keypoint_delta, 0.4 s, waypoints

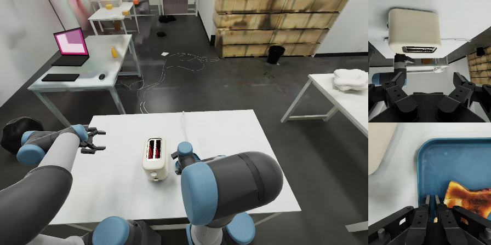R -2 936 401, 0 100 1, 84 0 54, 8. L -423 670 463, 85 44 28, -28 -7 96, 85. Camera 973, -1 75 66, 100 1 0

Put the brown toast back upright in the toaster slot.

R524510495483500487517500509 L500501500498498505501498496
